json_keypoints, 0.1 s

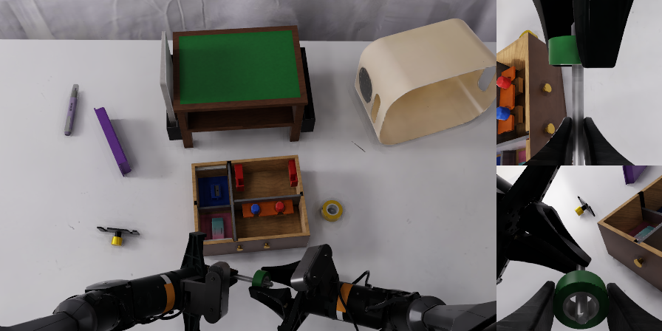R 218 -14 101, 29 89 -37, 82 -42 -38, 37. L 232 45 83, 37 -69 -63, -84 4 -54, 7. Camera -9 8 972, 45 1 -89, 2 -100 0
{"right": {"points": [183.5, -119.9, 144.7, 194.3, -1.6, 111.5, 241.4, -25.8, 90.0]}, "left": {"points": [187.9, 127.7, 158.5, 220.5, 45.9, 75.8, 243.5, 44.7, 90.6]}}

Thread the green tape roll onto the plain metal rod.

{"right": {"points": [184.8, -111.8, 140.8, 211.4, -1.6, 100.4, 227.9, -10.1, 93.0]}, "left": {"points": [188.0, 127.7, 158.4, 223.6, 45.7, 77.6, 240.4, 44.9, 88.4]}}
